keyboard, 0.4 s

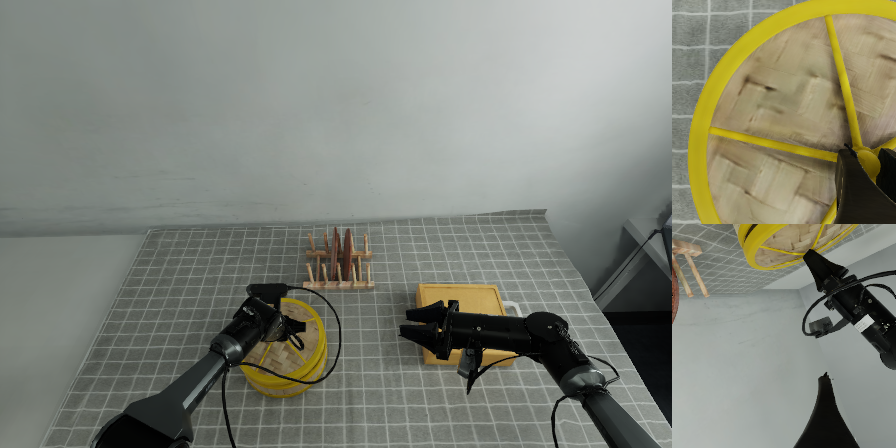R 121 610 337, -90 31 30, -40 -33 -85, 43. L -160 761 409, -3 93 38, 100 3 0, 15. Camera 890, -2 71 70, 100 3 0

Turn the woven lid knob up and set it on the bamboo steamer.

L> d1 f9 x15
